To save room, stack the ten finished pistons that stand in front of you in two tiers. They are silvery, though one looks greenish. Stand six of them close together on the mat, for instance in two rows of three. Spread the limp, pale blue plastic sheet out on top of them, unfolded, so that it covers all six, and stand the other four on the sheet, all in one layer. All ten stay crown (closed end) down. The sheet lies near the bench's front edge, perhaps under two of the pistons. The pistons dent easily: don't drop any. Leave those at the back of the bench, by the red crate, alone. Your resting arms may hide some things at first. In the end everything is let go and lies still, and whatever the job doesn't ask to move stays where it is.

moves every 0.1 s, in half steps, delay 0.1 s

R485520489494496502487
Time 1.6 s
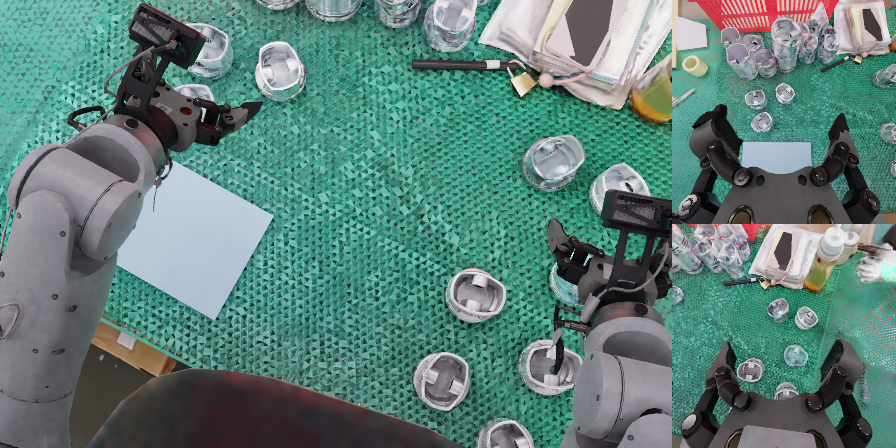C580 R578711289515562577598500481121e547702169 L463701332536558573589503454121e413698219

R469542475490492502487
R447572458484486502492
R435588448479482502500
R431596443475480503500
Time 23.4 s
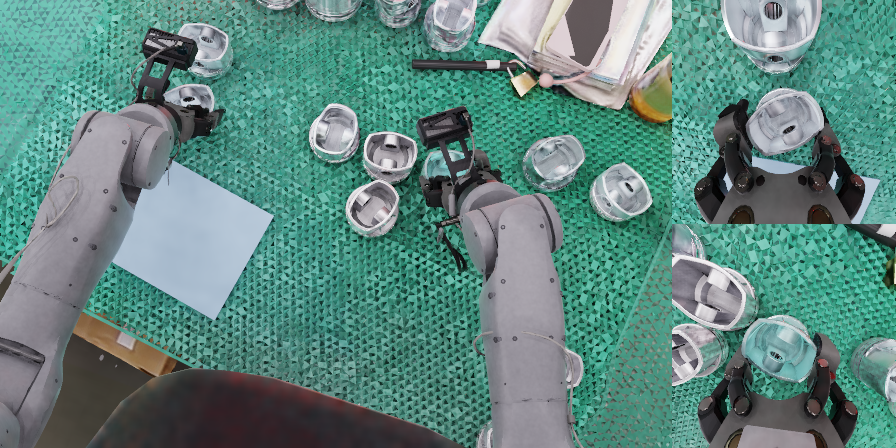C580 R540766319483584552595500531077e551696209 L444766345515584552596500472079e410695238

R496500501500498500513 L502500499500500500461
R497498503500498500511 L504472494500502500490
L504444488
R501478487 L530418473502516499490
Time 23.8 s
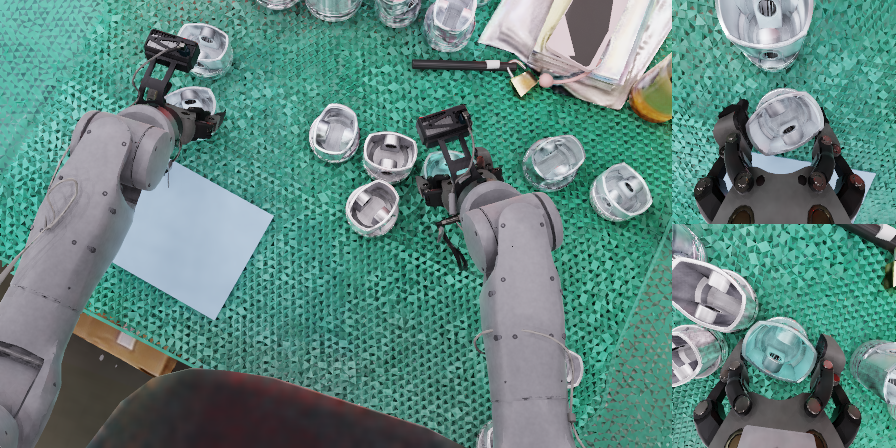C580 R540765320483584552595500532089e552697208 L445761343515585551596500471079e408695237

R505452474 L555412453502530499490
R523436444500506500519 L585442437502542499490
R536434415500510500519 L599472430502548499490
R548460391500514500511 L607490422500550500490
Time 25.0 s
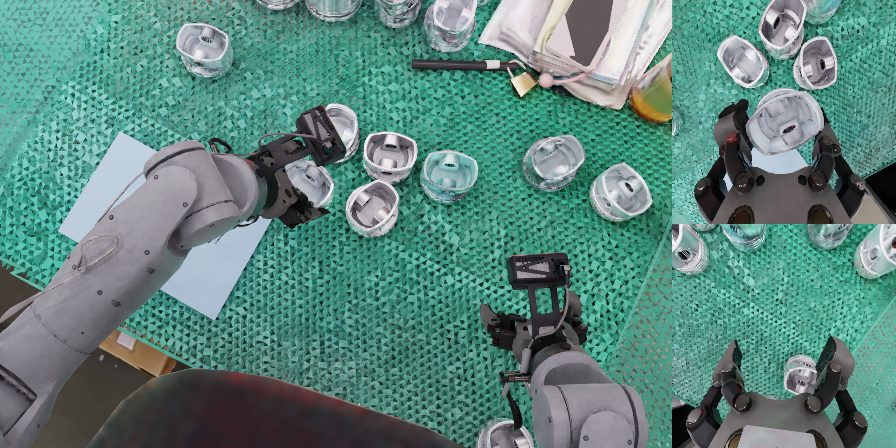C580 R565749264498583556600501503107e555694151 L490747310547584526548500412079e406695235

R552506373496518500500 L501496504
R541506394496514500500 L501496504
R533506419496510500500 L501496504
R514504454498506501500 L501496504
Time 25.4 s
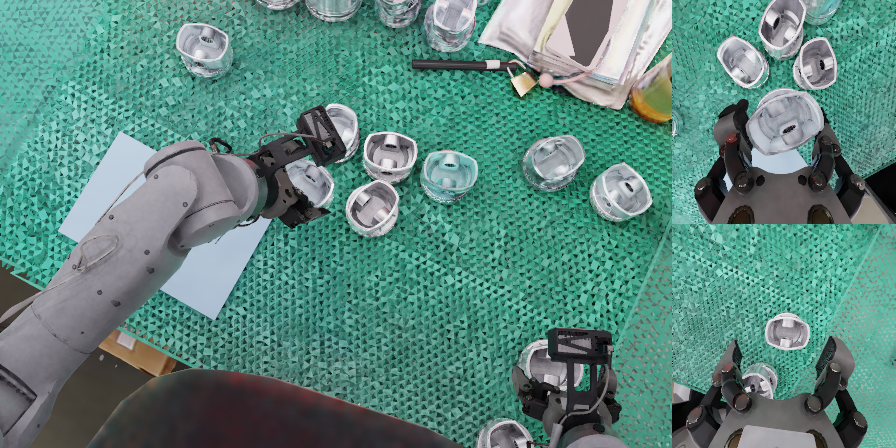C580 R573749244504583555600500492107e552685135 L490747310547584526548500412079e406695235

R505504481 L501498502
R499502496 L501498502
hold
hold
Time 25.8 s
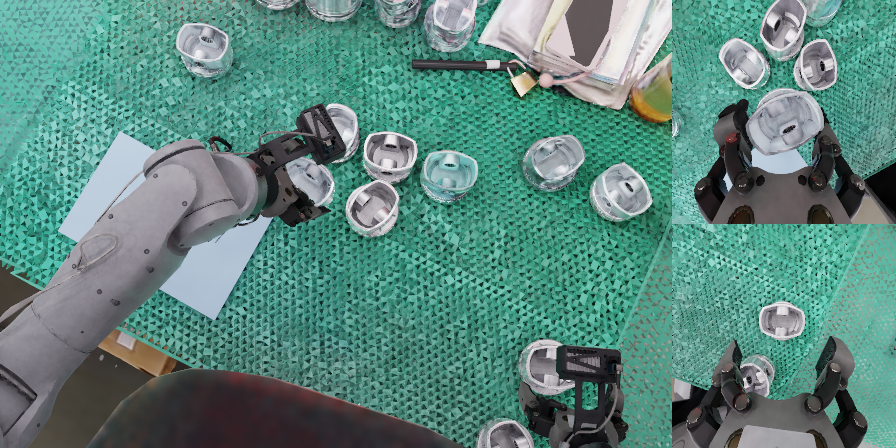C580 R574749242504583555600500491107e551684133 L490747310547584526548500412079e407695235

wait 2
R501526513 L503522503
R501548525497502499500 L507546508
R501562536 L509560507
R501568540500502500500 L512562508
R502556527 L510554509
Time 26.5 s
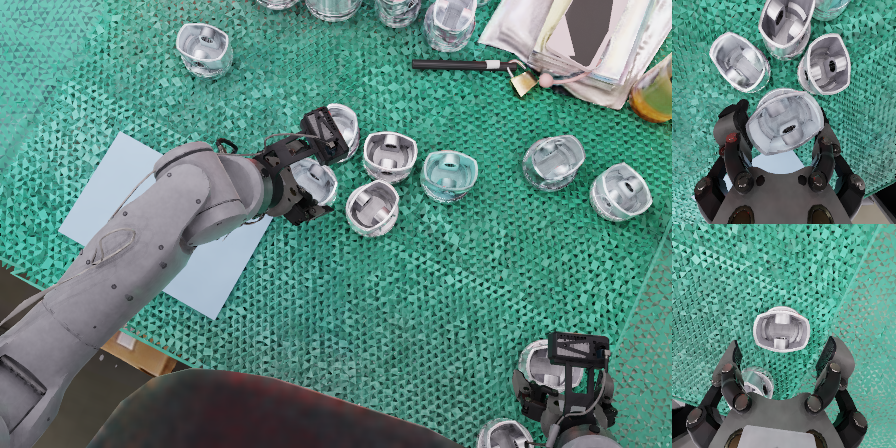C580 R574761247506584554600500490107e552688138 L491757313548584527548500412079e409695237

R502540516 L508546505
R502518510500502500460 L506534504
R500504504500500500460 L504526500
R500498504500500500460 L504516499
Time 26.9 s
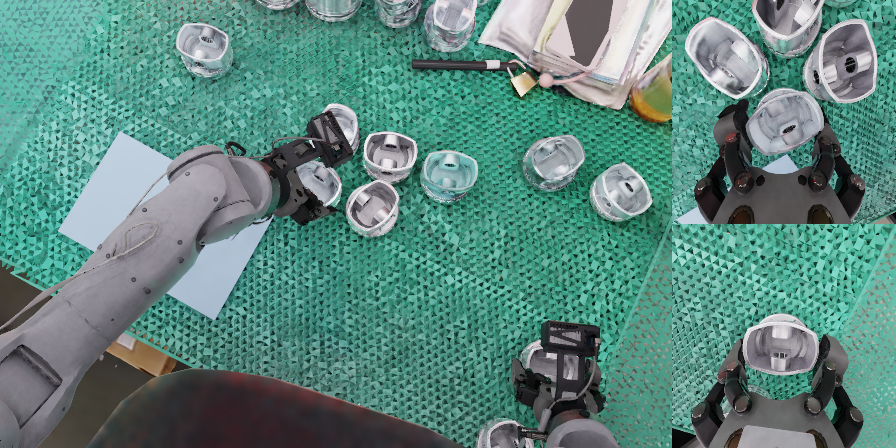C580 R575766249506584553599500489086e551691142 L492764314547584526548500412079e412695238

R501498502500500500460 L504512499
R501498502500500500460 L502506499500500500514
R501498502500500500460 L502502499501500502513
R500474500 L501502497501500502511
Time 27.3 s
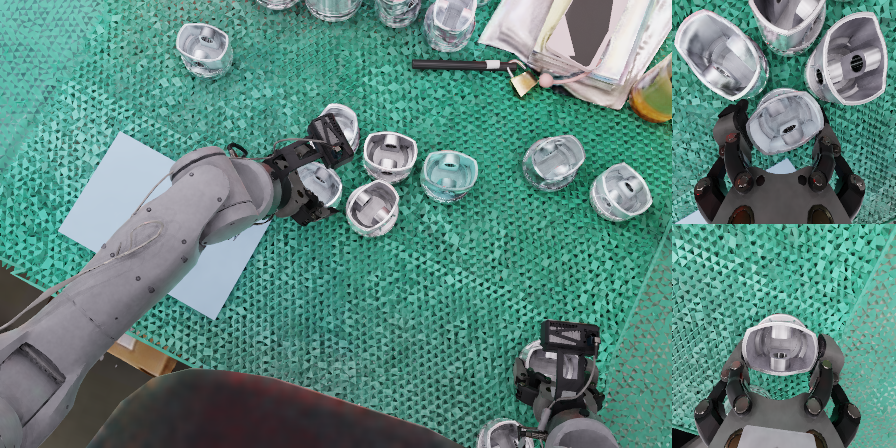C580 R574766249506585553599500489086e551691142 L493765314547584527548500412089e412695238

R497450499 L501502497
R480426521502494499490 L488478492
R461416539502486499490 L475454486
R439434571504480499490 L437440488498494501460
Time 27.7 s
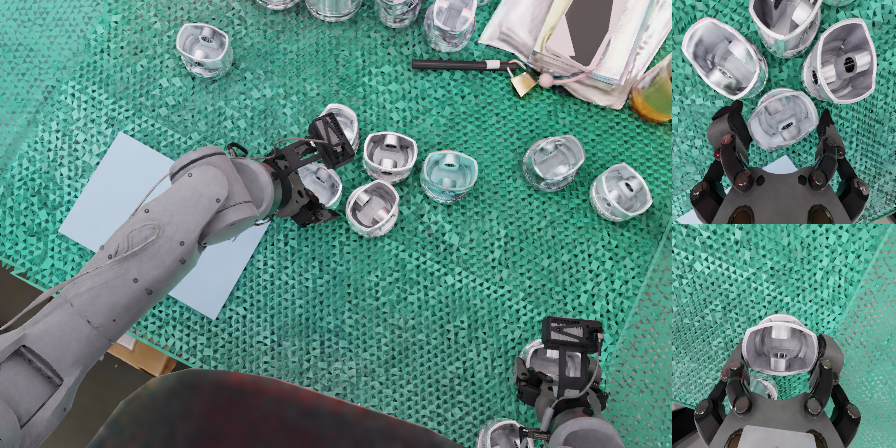C580 R570754252503585552600501493086e552692144 L491760313547584526548501412091e409695237

R428462592504476499490 L405436487496488501460
R419480600503476501490 L378462496495482504460
R421486601504476500490 L369490499495478504474
R419486602504476500490 L361510500491476505486
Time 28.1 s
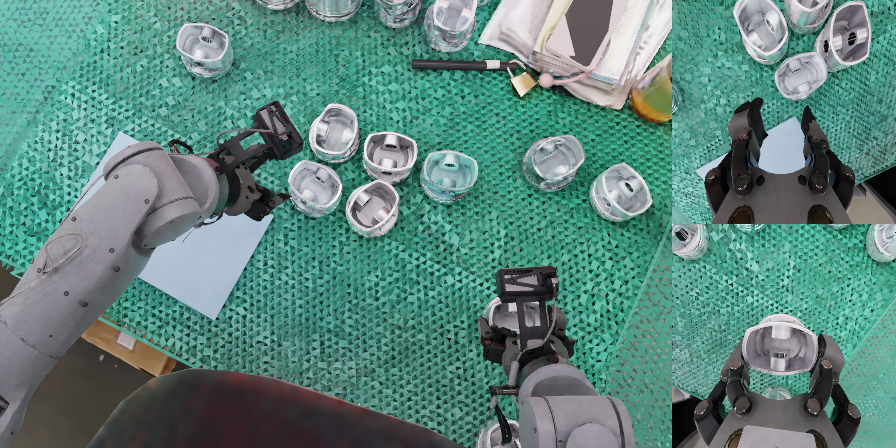C580 R555750269494585553600500510086e554697157 L470751312543585529558498418038e397692230

R420488599502476499490 L363512501491476505500
R421486601503476501490 L362510504493476505500
R424486598503476501490 L363510501493476505500
R440488579502482499490 L361512502491476504500
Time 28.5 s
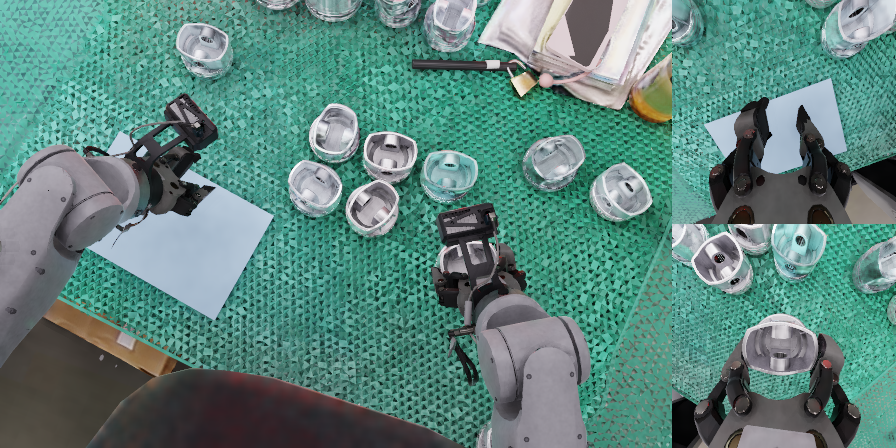C580 R539749287485585551596501527086e553702175 L443753313537588531571495429034e387687223

R455490560502486499490 L363512501491476504500e471480470
R475494531502494499490 L361512502493474503500e475482473
R492494512 L365510501492474501500
R499498503 L389510500493480503500
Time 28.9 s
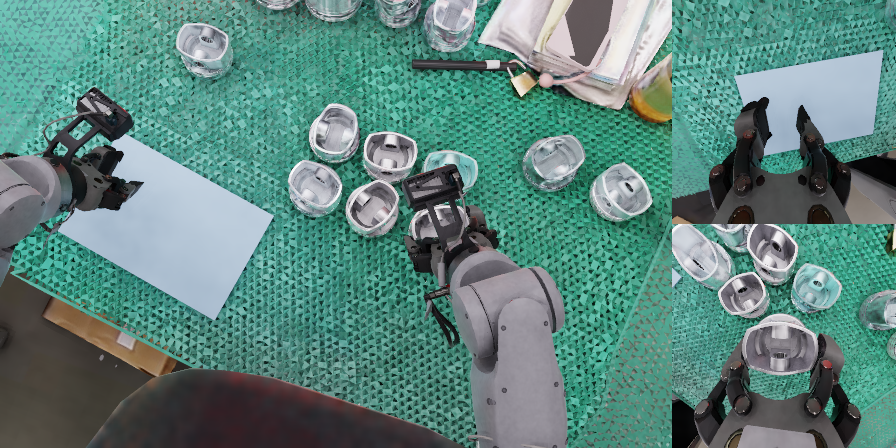C580 R533748294483585550595500532086e551702185 L417754314531589532582492443034e381683218

L414508499494486502500
L455506496496494501500
L480504497
L495502498
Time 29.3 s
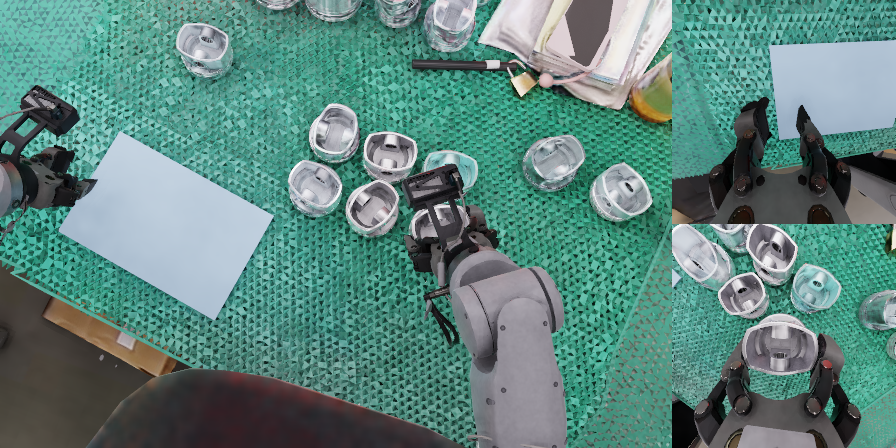C580 R533748295483585551595500532086e551702185 L407755314529590532585491448034e378681217

L497504497
L497504497
L497502497
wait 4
R500520504 L501520504
R498542511 L505540507
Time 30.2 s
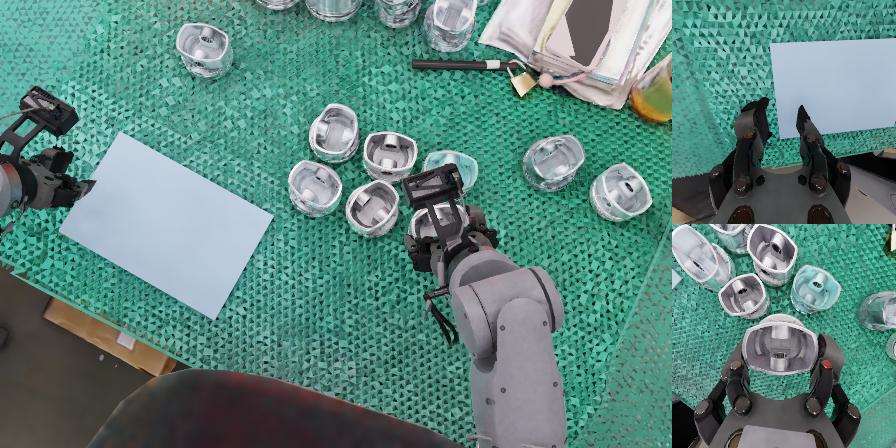C580 R533748295483584552595500532086e551702185 L406756314528591531585492448034e379681218

R498558511 L507548508
R497558514 L510546509
R498552511 L507536508
R497544510 L508526503499498498500
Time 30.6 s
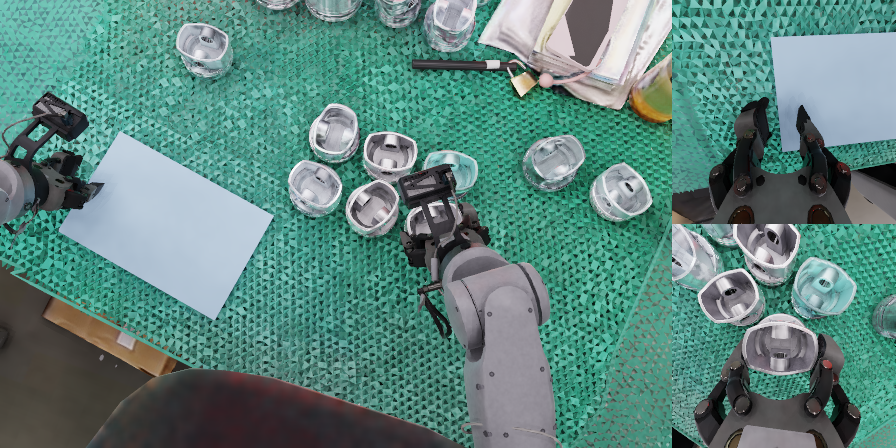C580 R533760298483584551595500532086e550702187 L407766315528591531585492448034e381683221

R498532507 L505518502
R500524504 L505514502
R501516502 L503506503502500499466
R500512500 L503502503501500497466
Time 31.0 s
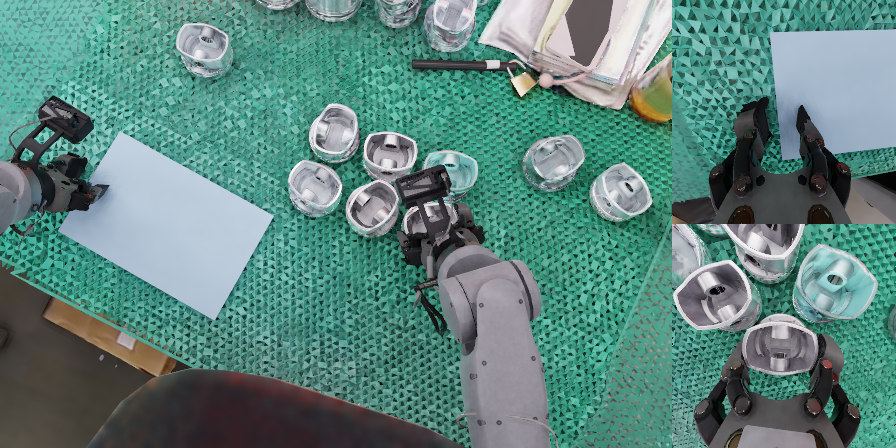C580 R532765299483584551595500532086e550702189 L407768316528591531585492449021e382684222

R500504500500498500514 L504500500499500498479
R500500500500498500513 L503500501500500500492
R501500502500500500511 L503498501500500500492
L503498501500500500492
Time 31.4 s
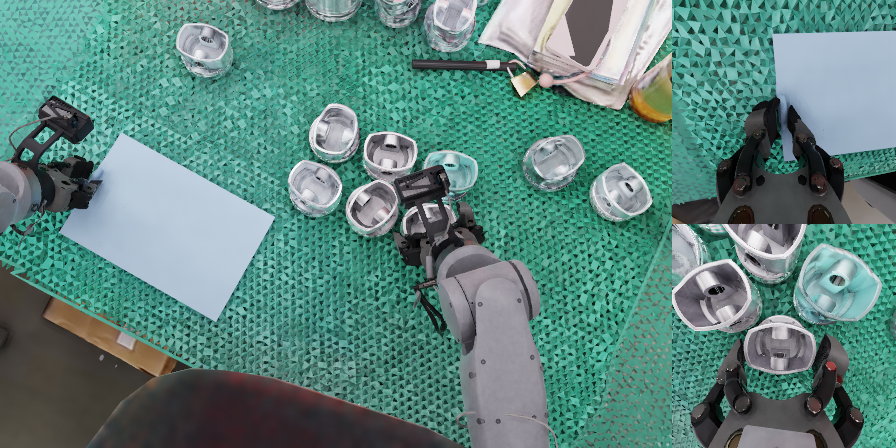C580 R532765299483584551595500532098e550702188 L407768316528591531585491449009e382684221

R505478485 L525498488500498500492
R506452472498502501500 L546498476502496499492
R502440437495518504460 L575502456501496497492
R493442404491532505460 L587502447499494498492
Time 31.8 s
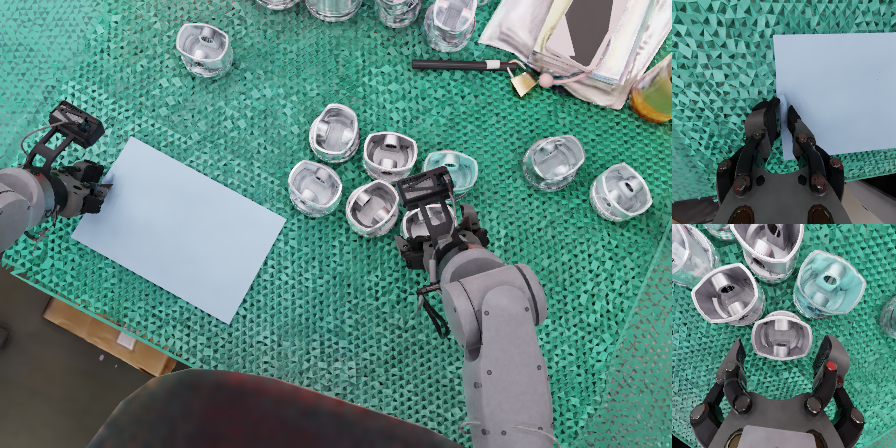C580 R533756294485585551596501527086e548702182 L414768312527590533587492452009e385686217

R476472387488538509460 L597500441497494499492
R467500386487544509467 L597498441499494498492
R460518385485546512479 L600498442499494498492
R455518389489544515491 L599500440499494498492
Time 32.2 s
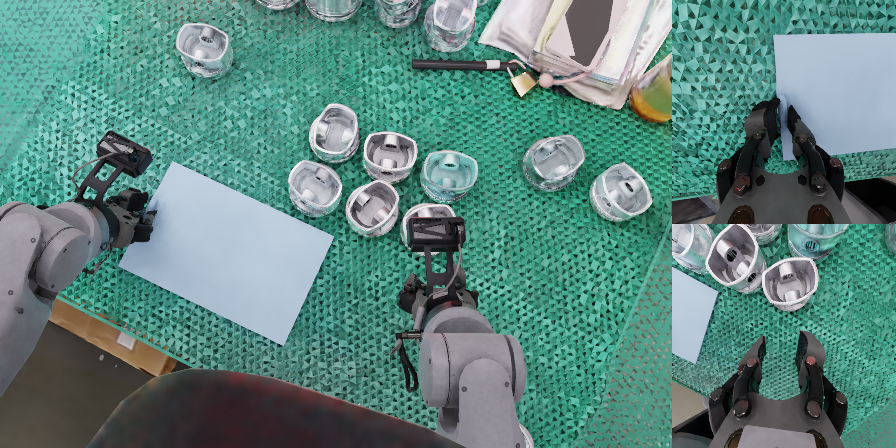C580 R529753273496588547600508495035e540701165 L433768301525591534590492457009e391689208

R466516412492534512500 L600498442499496498492
R472514434493524509500 L597500441499494498492
R484508465496512506500 L596498444499494498492
R492504484 L596498444499494496492
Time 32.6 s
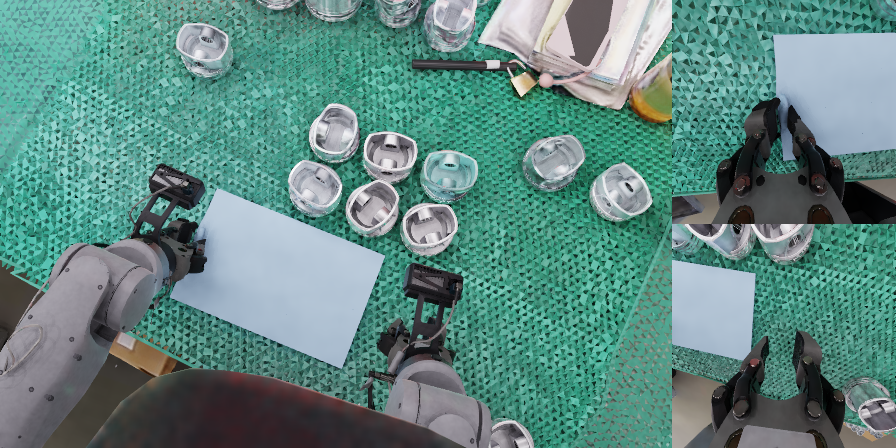C580 R524755260499590544596513476034e532698154 L451768290523591536592492461009e399691201

R499502496 L579498455
R500502496 L561500464499498498492
R500502496 L530500482e524502484
R499504496 L513498491e513500491
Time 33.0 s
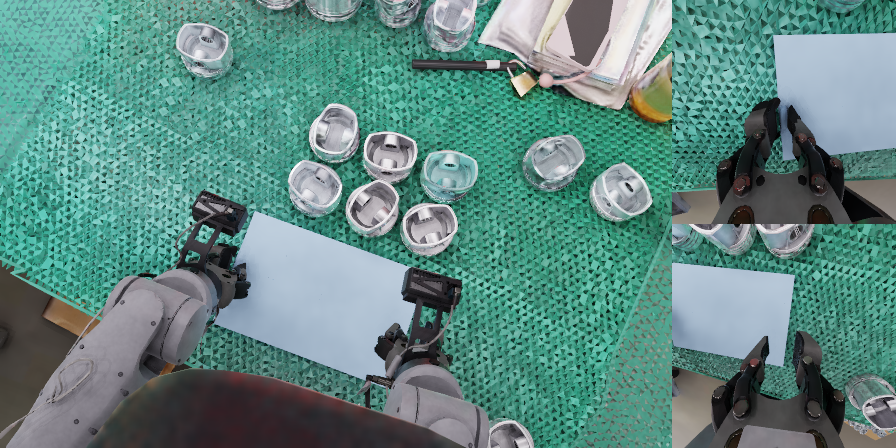C580 R524755260499590544596514476034e531697153 L464768283523590536593491463009e405691197

R499502496
hold
hold
hold
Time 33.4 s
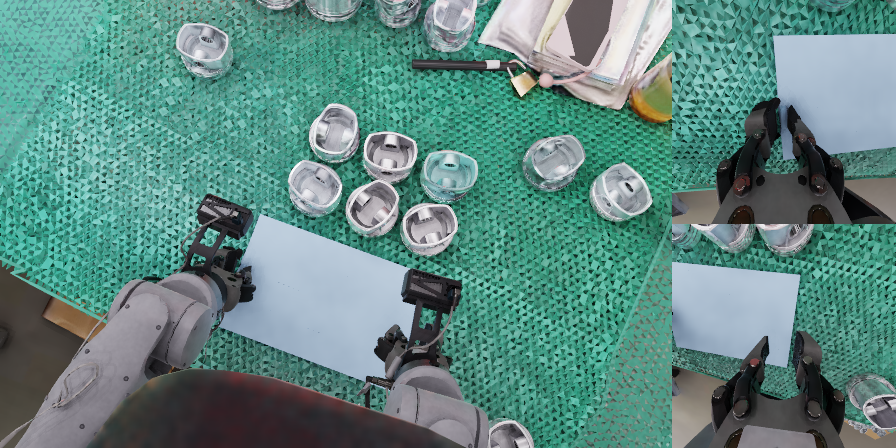C580 R524755259498590544596514476034e531697153 L464768283523590536593491463009e406692196

hold
R503520503
R508540505499502498500
R514548508
R511542511
R507534508
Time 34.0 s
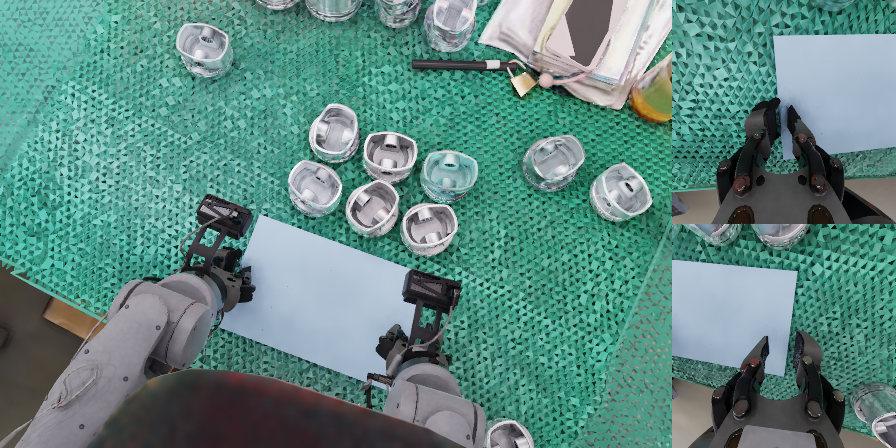C580 R525764260499590544596513475034e531698154 L464768283523590536593491463009e406691196

R506526504
R503518503
R503512503
R501506504502502499466
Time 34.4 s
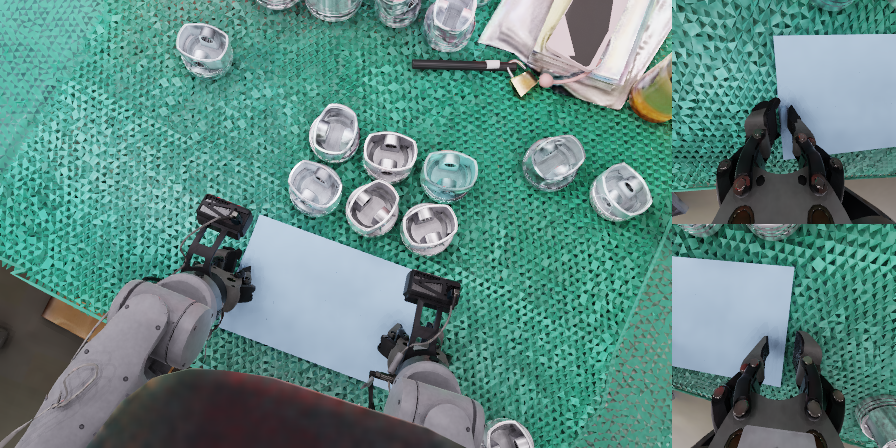C580 R526768260499590543596513475034e531698155 L464768283523590536593491463009e406691196

R502500506502502499466
R501500502500500500479
R501500502500500500491
R501500502500500500491
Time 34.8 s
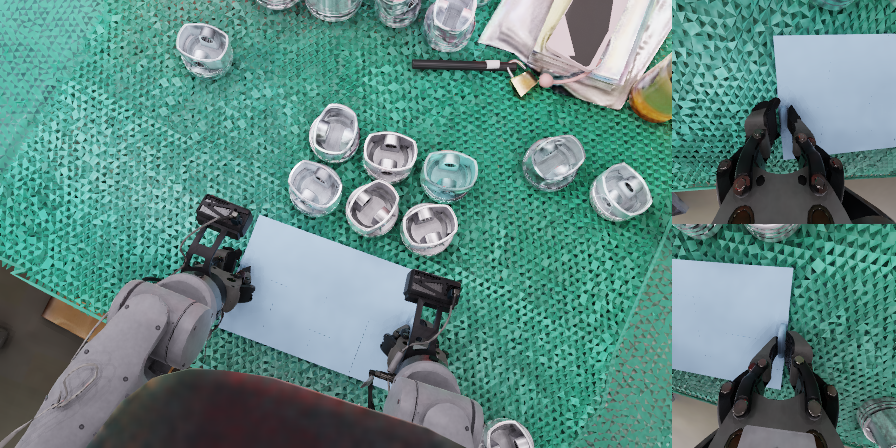C580 R526768261500590544596513474009e531698155 L464768283523591536593491463009e406691195

R501500502500500500491
R497472503 L506474500
R491446504 L510448498
R492434507 L509436501
R494440502 L504440500
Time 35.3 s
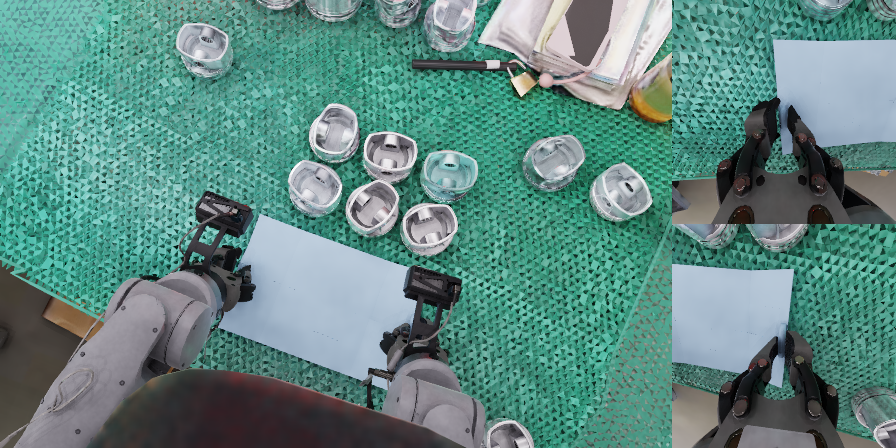C580 R525760261500590544596513474009e531698155 L465760282523591535593491464009e406691195

R498466501 L501464502
R500488500 L501488502
hold
hold
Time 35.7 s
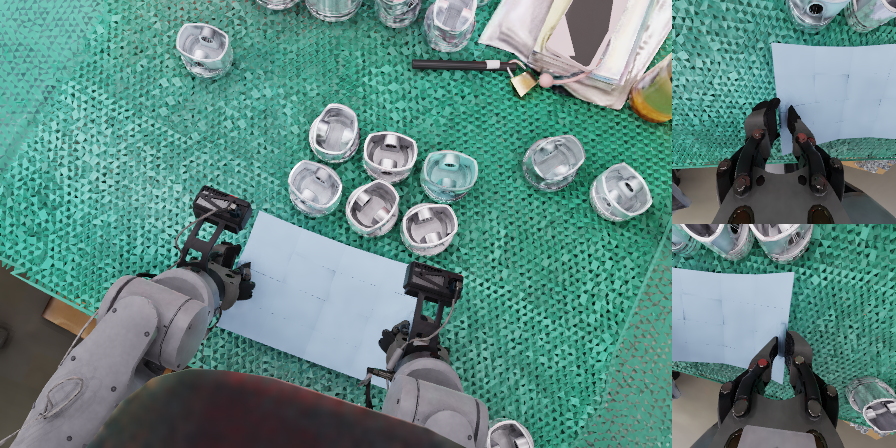C580 R524756262499590544596513475009e531698155 L465755283523590536593491464009e406691194

hold
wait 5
R504474500503500497491 L502474499502500499492
R504446500506500498491 L504446499506500498492
R512418519508500499491 L515418518509500496492
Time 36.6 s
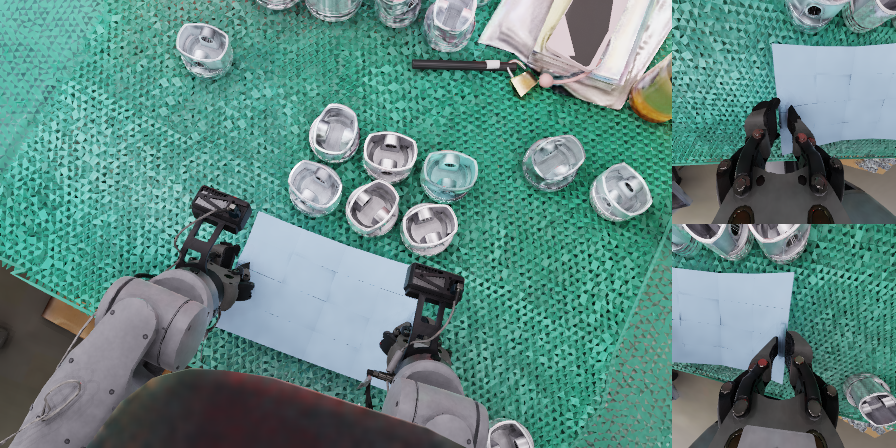C580 R525751261501589545596512475009e531698156 L465750282523590537593491463009e406691196

R522402534509500496491 L524404534509500496492
R537430580507500497491 L538432577506500498492
R546468613503500501491 L551470609
R554488629498500501491 L555488625497498499492
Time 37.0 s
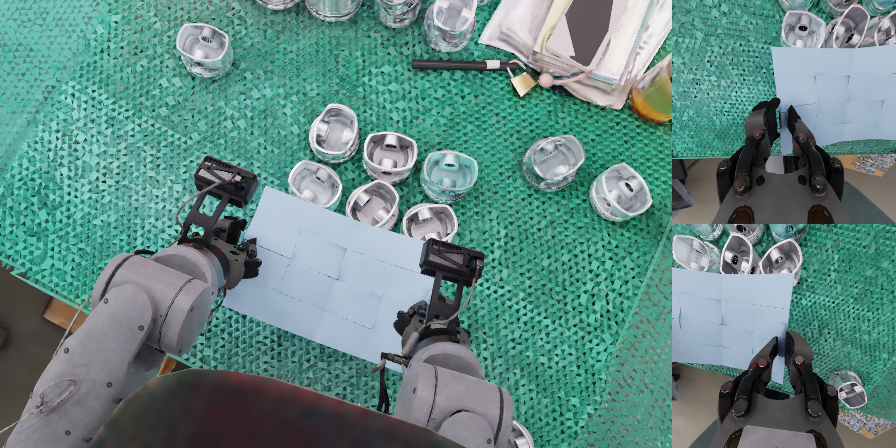C580 R531739273501588547596512475009e533701167 L471739294524589539593492463009e411695206

R555490631 L553492625
R554492629499500503491e513498634 L553494625498500501492
R553494627e517486633 L554498623496500501492
R539518596499502503491 L540520594
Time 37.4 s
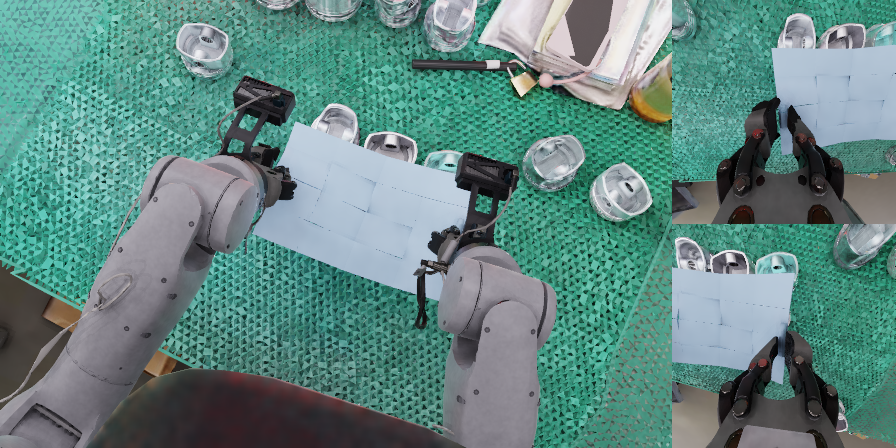C580 R542739297500590544596512476009e536702190 L482739318522590537593491464009e423698227

R526540567 L526542563
R511556528 L509558524
R508554510 L501556508
R504546500 L498548501e493500505
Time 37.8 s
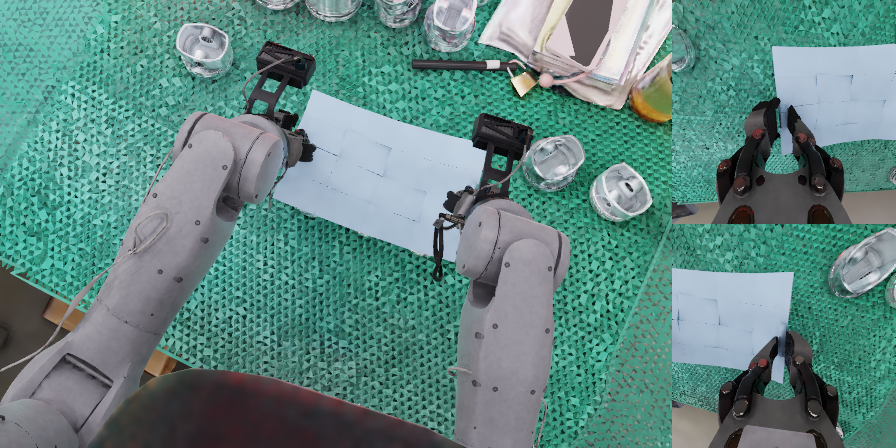C580 R546748306500589545596512475009e538701200 L484748327522590538593492464009e428697236

R503540497 L499538496e493500505
R499520498498498501523 L499520496498500501524
R499506498498498501523 L503508497497500499524
R498500501500500500518 L503502497497500499518
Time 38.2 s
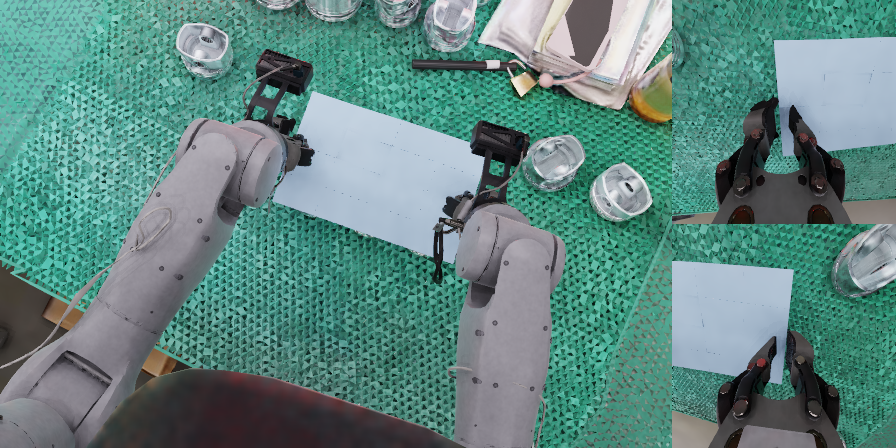C580 R546753305500590544596512475027e538701199 L484753327522590537593491465028e427697236

hold
R512480498 L486478508500500500500
R525462493 L469458514502500499500
R566462494507506495540 L436462550511498500540
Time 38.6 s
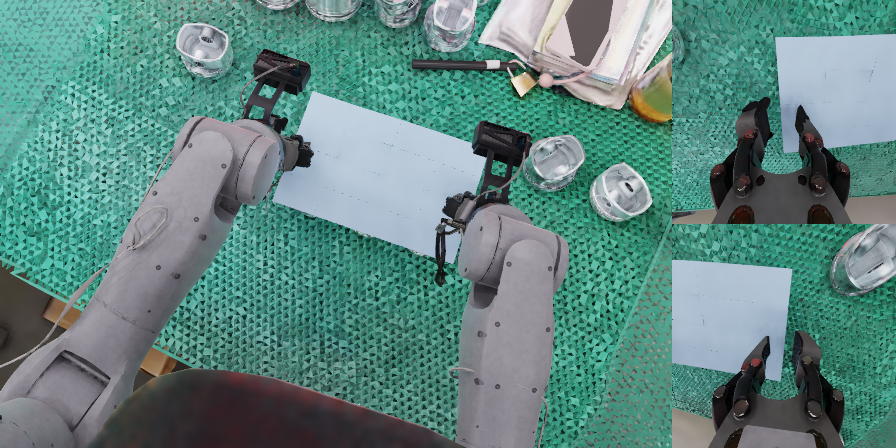C580 R548750304500590544596512475031e540701198 L481749328522590537593491465031e425697237

R599472496509510490540 L414480576517496500540
R619492497508512488540 L400498590518494502540
R620502501510512487540 L402508591518494502540
R623506502510512487532 L405512592518492502533
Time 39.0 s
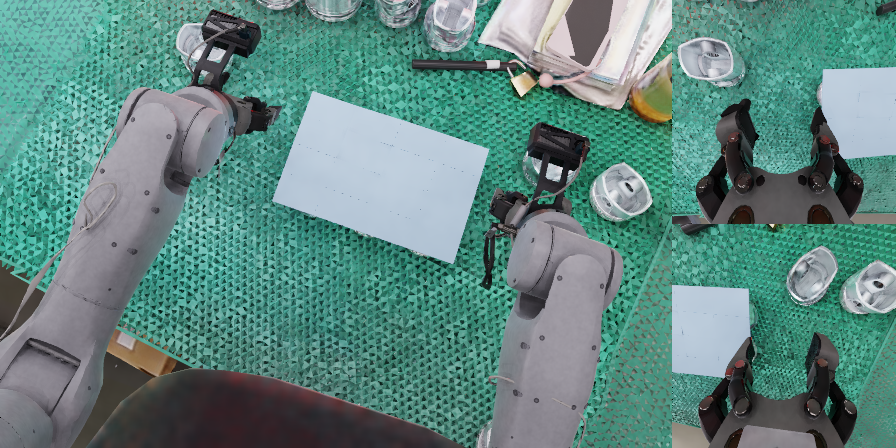C580 R569747304510586550595507469090e546701197 L463747345521585549594496466089e419695241

R623506502508512488517 L406512590516492502518
R621504503508512488505 L427508571511494502505
R617504504508512488500 L444506554509496501500
R591504503507510491500 L474502527
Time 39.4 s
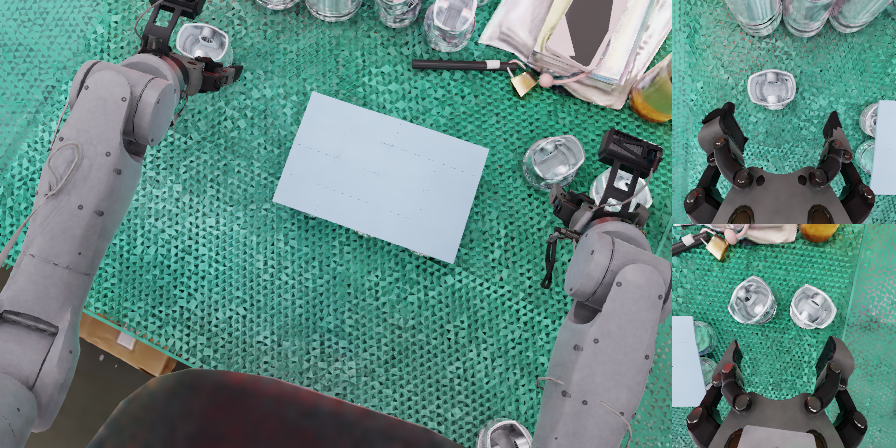C580 R593748305521582554592501462107e553700196 L448749360518580558595501470107e415693246

R567502502506508493500 L490502506
R533500502
R513498501
R501496504
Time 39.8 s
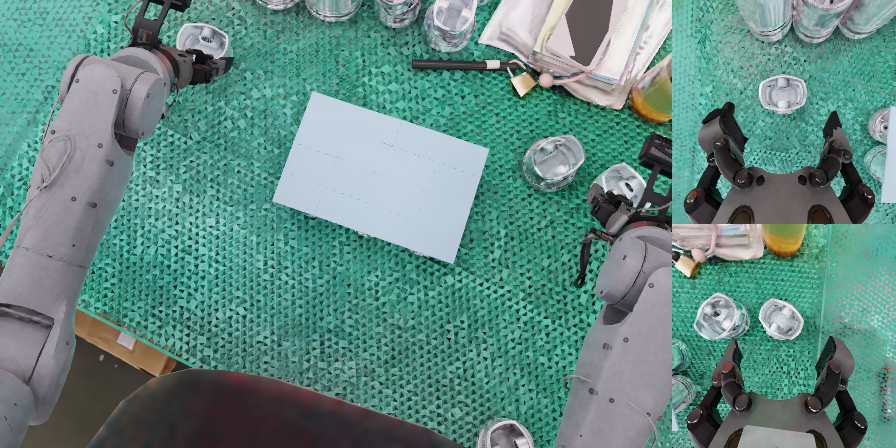C580 R601749304526580555591499459107e556700197 L446749361517579558596501471107e414692248

R501498502
R501498502
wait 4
R506524515
R512548532
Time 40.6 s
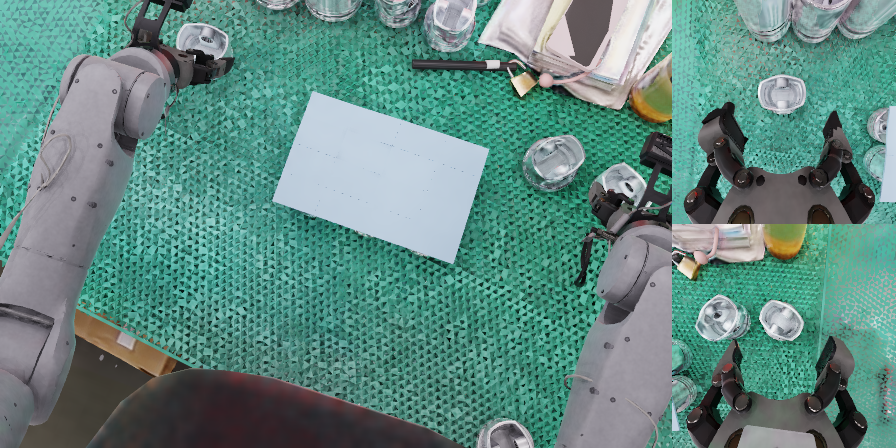C580 R603750306526579555591499458107e556699199 L446749361517579558596501471107e414692248

R512566536
R511572539499498503500
R506560526
R501542515
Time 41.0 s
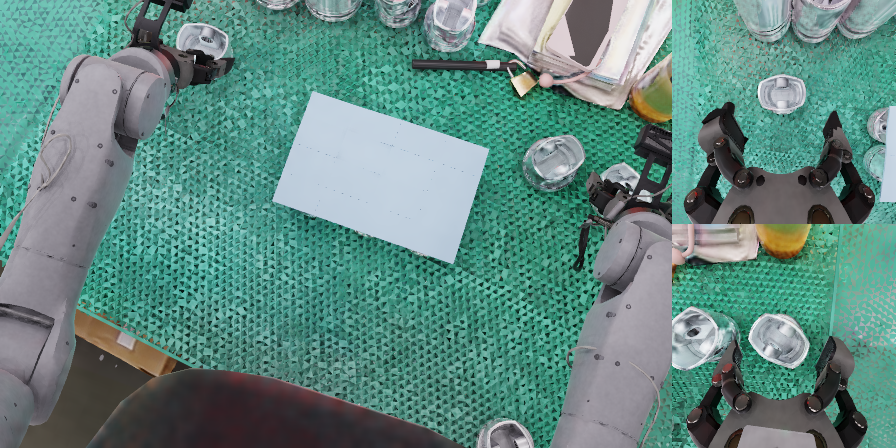C580 R606763312525580555591500459107e558696206 L446749361517579558596501471107e414692248

R497520508498500501460
R495506504498500501460
R495498504500500500460
R496500501500500500464
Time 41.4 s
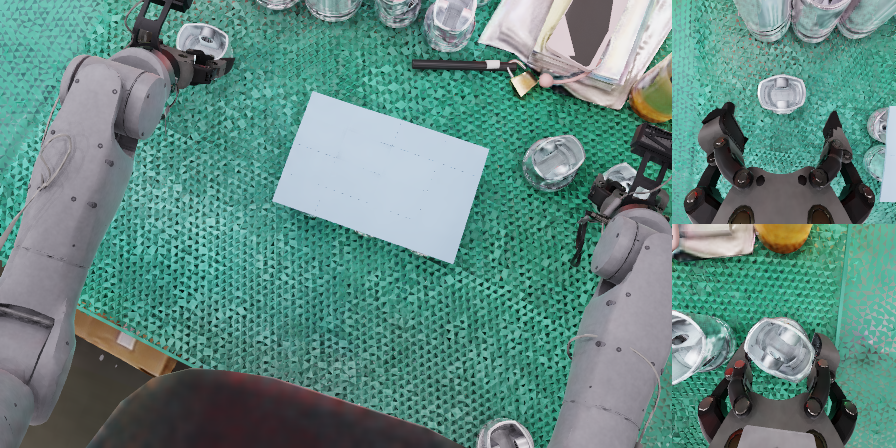C580 R606765313525580555591500459076e559695209 L446749361517579558596501471107e414692248

R496500500500500500464
R496500500500500500464
R495474498
R496446495
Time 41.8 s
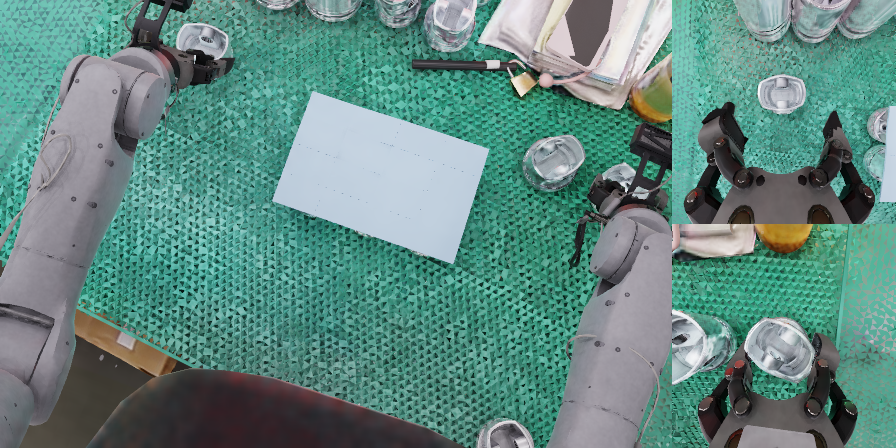C580 R605764312524581554591500459076e558695208 L446749361517579558596501471107e414692248

R485410499502496499490
R473390497502494499490
R435406508504486499490
R401430515504478499490
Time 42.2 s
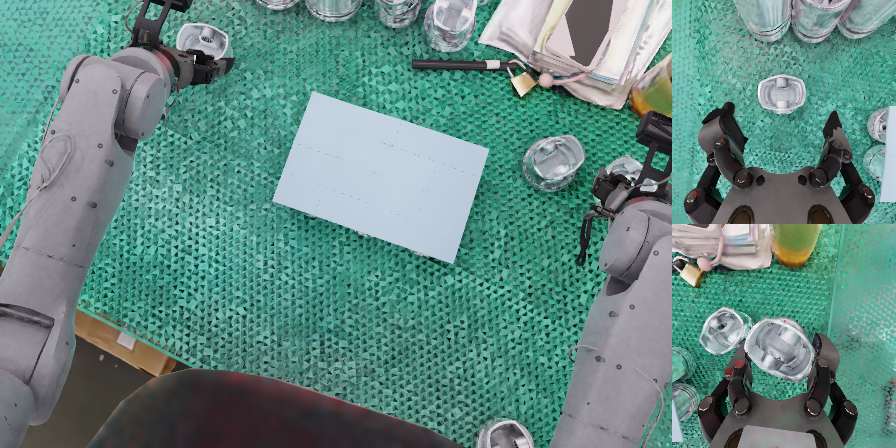C580 R598746312522580555593500463076e556697204 L446749361517579558596501471107e414692248

R375454516502472499490
R374458519502472499490
R374464519503474501490
R372466519503474501490
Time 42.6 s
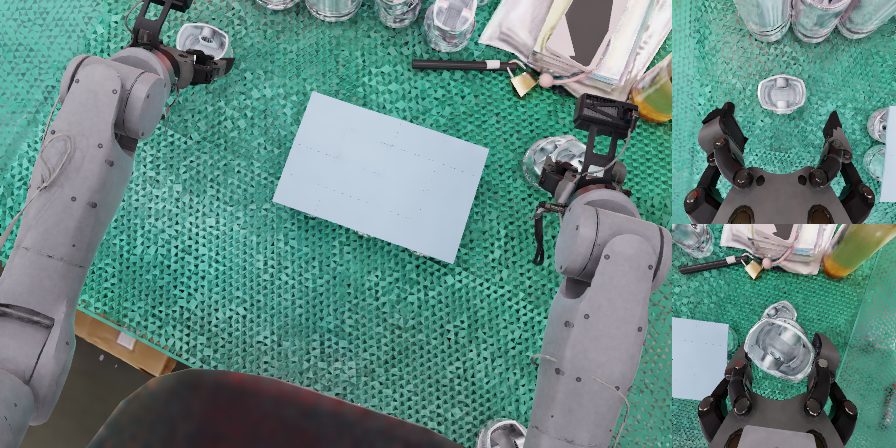C580 R574738315511580559598500481076e551699202 L446749361517579558596501471107e414692248

R370474518502472499490
R368480519502470499490
R367488517501472502490
R369492516501472502490
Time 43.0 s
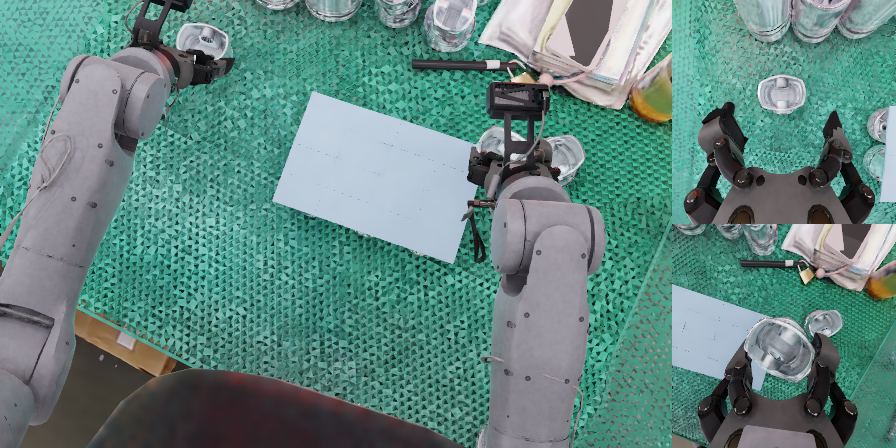C580 R548735319499580560600500501076e545699204 L446749361517579558596501471107e414692248

R370494518500472500490
R375494520502474499490
R400494517503478501490
R426494514503484501490
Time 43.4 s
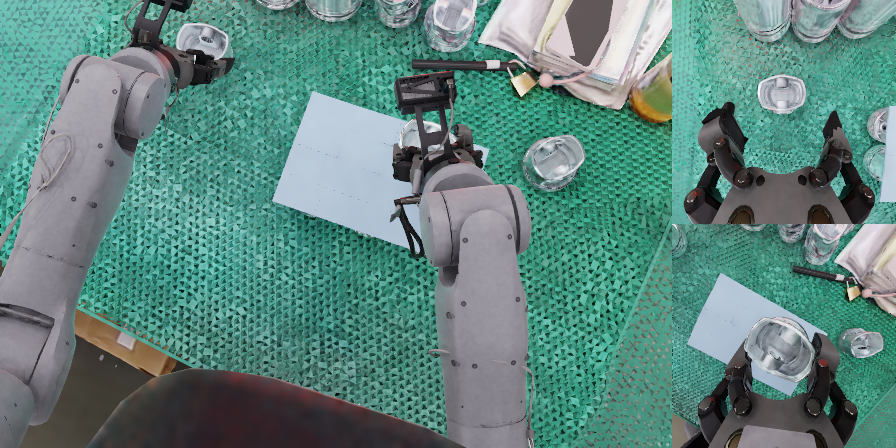C580 R524735321489580558598500519076e540698207 L446749361517579558596501471107e414692248

R465494509500492500490
R487492505
R500494504
R499494503
